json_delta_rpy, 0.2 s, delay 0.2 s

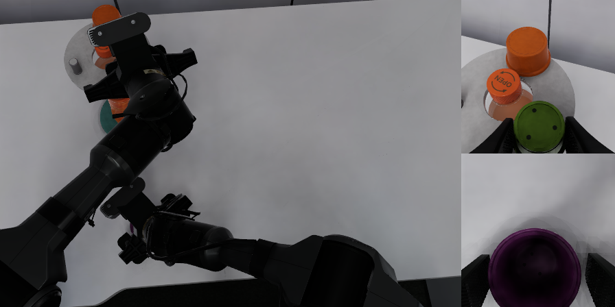R 270 128 27, 32 26 -91, 64 -77 1, 72. L 472 115 249, 74 25 -63, 32 -95 0, 38. Camera 31 2 947, 37 -3 -93, -8 -100 0

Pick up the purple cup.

{"right": {"rotation": {"roll": -0.1, "pitch": -0.1, "yaw": -0.2}, "grip": 0.47}, "left": {"position": {"x": -0.4, "y": -0.4, "z": 1.4}, "rotation": {"roll": 0.0, "pitch": -0.4, "yaw": -0.1}, "grip": 0.53}}
